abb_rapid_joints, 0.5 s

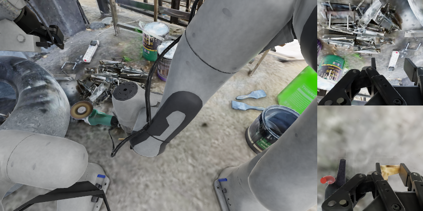R joints 36 11 30 -148 -14 159 -13, 161 110 45, -2 2 -100, -100 0 2, 36. L joints -8 -63 16 -158 17 124 -3, 351 371 395, 46 3 -89, 1 100 4, 50. Camera -97 4 701, 57 2 -82, 3 -100 -1
T_ROB_R: MoveAbsJ [35.5,11.3,30.0,-148.1,-13.7,158.6,-13.4], vmax, fine, tool0;
T_ROB_R: g_MoveTo 35.6;
T_ROB_L: MoveAbsJ [-8.4,-63.4,15.8,-158.4,16.8,123.6,-3.0], vmax, fine, tool0;
T_ROB_L: g_MoveTo 50.1;

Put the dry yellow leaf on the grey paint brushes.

T_ROB_R: MoveAbsJ [34.1,4.2,32.6,-151.5,-7.6,155.1,-18.2], vmax, fine, tool0;
T_ROB_R: g_MoveTo 0.0;
